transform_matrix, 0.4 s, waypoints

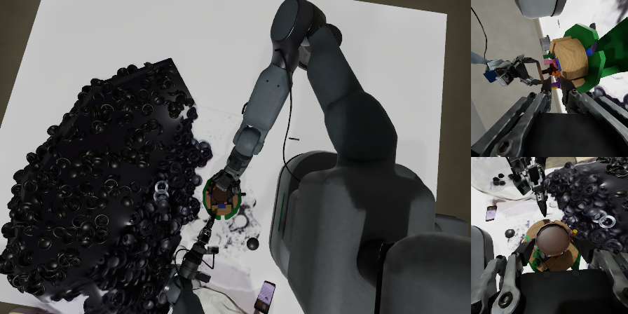R 299 -38 242, 26 65 -71, 92 -39 -2, 76. L 315 60 214, -27 -94 -21, 24 15 -96, 17. Camera 246 -89 1187, 2 -12 -99, -99 -16 0
right matrix: 0.287 0.922 0.260 0.299 0.650 -0.387 0.654 -0.038 0.704 -0.018 -0.710 0.242; gripper: 0.076
left matrix: -0.934 0.239 -0.265 0.315 0.305 0.150 -0.940 0.060 -0.185 -0.959 -0.213 0.214; gripper: 0.017

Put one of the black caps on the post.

left matrix: -0.807 0.489 -0.330 0.275 0.459 0.168 -0.873 0.091 -0.371 -0.856 -0.360 0.209; gripper: 0.020
